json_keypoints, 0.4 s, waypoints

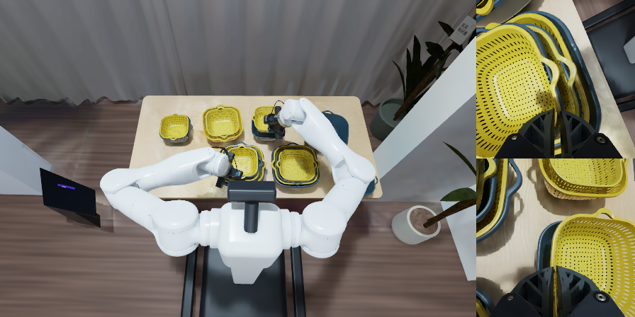R 542 -112 133, 26 35 -90, 96 1 28, 2. L 317 66 117, 23 -26 -94, -88 35 -31, 5. Camera -193 31 1240, 46 0 -89, 1 -100 0
{"right": {"points": [511.8, -153.2, 241.7, 531.9, -111.7, 130.4, 553.0, -111.4, 136.4]}, "left": {"points": [288.9, 97.4, 229.9, 305.6, 70.4, 113.5, 327.5, 61.7, 121.3]}}

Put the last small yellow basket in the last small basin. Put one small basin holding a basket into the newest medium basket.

{"right": {"points": [512.8, -151.2, 196.0, 532.8, -109.8, 84.7, 552.1, -109.3, 90.1]}, "left": {"points": [287.8, 97.3, 212.1, 297.9, 72.5, 93.6, 331.1, 59.5, 105.1]}}
